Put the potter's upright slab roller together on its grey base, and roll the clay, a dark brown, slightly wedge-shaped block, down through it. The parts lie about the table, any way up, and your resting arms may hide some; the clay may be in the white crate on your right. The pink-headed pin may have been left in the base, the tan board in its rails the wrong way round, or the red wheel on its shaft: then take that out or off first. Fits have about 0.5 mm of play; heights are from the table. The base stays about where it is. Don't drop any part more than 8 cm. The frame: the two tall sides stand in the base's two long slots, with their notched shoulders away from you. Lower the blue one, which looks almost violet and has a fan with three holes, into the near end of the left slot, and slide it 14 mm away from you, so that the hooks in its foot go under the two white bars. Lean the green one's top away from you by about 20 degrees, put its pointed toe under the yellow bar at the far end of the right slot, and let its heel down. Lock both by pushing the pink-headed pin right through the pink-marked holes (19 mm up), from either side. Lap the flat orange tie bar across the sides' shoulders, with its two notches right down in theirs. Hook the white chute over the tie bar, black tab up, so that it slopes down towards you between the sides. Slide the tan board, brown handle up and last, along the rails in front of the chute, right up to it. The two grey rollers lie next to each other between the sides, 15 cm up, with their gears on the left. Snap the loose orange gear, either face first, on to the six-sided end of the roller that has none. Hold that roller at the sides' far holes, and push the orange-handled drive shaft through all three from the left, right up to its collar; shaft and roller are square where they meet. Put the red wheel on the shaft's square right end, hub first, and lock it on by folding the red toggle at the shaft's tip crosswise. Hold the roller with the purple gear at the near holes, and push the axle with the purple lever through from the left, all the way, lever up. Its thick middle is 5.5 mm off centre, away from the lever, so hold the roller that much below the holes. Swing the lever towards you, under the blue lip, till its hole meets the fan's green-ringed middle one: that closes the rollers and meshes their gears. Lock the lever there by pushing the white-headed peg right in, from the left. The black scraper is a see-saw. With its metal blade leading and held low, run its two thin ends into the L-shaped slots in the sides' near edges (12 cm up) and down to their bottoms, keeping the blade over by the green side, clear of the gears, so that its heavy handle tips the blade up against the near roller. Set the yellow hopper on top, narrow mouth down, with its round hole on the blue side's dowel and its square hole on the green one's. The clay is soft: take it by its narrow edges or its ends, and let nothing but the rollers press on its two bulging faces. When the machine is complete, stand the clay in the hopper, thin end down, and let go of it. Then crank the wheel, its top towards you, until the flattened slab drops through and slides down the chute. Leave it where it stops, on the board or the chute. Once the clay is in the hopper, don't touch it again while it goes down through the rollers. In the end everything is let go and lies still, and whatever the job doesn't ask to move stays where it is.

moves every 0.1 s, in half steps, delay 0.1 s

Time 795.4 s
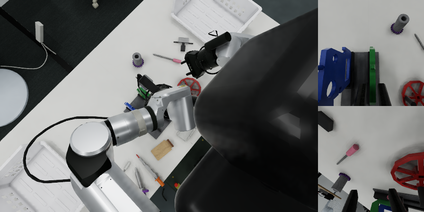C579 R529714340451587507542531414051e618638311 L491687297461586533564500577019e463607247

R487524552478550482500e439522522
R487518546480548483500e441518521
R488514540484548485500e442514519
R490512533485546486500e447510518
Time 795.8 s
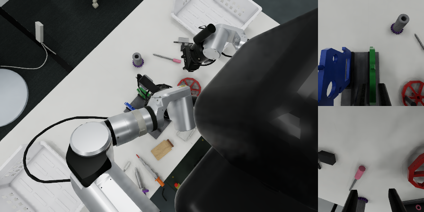C579 R529719350467594508509512401051e606642315 L491687297461586533564500577019e463607247

R489508526485540486500e450508515
R490504522488536487500e452506513
R489500518491532490500e460504512
R491500511493524493500e468502509
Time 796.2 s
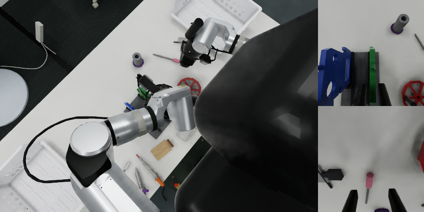C579 R528721355479598506480502402051e597643318 L491687297461586533564500577019e463607247

R494500508495518494500e476502506
R496500504497510497500e484500503
R496498501e494500502
hold
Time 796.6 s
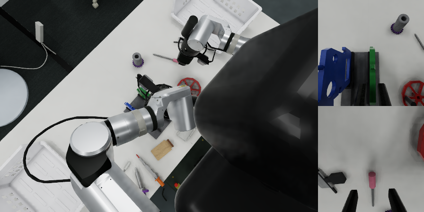C579 R527721357483598505469500405051e593644319 L491687297461586533564500577019e463607247

hold
hold
hold
R497510503500500500484
R496522504500500500484
